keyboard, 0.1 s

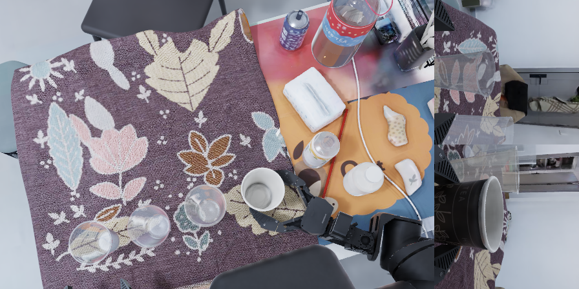R 92 960 131, -90 12 42, 43 -1 90, 85. L -256 908 -54, -12 16 98, 99 -1 13, 108. Camera 1030, 0 97 25, 100 0 0

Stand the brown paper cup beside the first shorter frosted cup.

R> d1 r1 z23 L> x1
